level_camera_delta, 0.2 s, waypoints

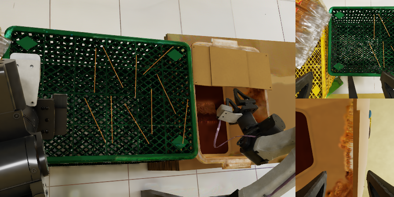R 585 882 255, -18 39 90, 0 -92 39, 53. L -67 541 112, -3 88 47, 100 0 6, 90. Camera 862, 28 93 24, 96 -29 0

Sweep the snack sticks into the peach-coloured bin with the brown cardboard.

R499506503502498500499
